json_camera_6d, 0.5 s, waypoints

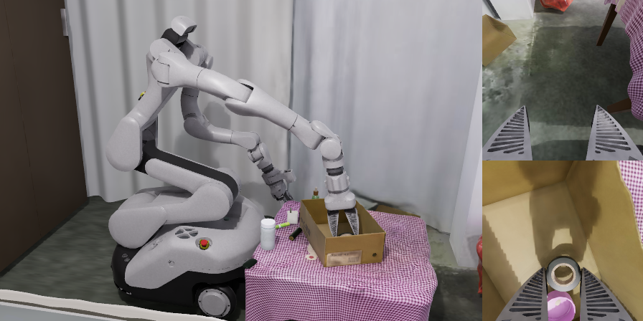R 369 266 1735, 21 94 28, 95 -12 -29, 63. L 245 248 2300, 49 85 19, -25 35 -90, 119. Base. Camera 878, 0 -94 -34
{"right": {"position": [0.369, 0.266, 1.735], "rotation": [0.241, -0.321, 0.916, 0.949, -0.122, -0.292], "gripper": 0.063}, "left": {"position": [0.245, 0.248, 2.300], "rotation": [0.834, -0.395, -0.385, -0.251, 0.349, -0.903], "gripper": 0.119}, "base": [0.000, 0.000, 0.000]}

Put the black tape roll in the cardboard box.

{"right": {"position": [0.368, 0.269, 1.741], "rotation": [0.237, -0.320, 0.917, 0.951, -0.117, -0.287], "gripper": 0.077}, "left": {"position": [0.245, 0.248, 2.300], "rotation": [0.834, -0.395, -0.385, -0.251, 0.350, -0.903], "gripper": 0.119}, "base": [0.000, 0.000, 0.000]}
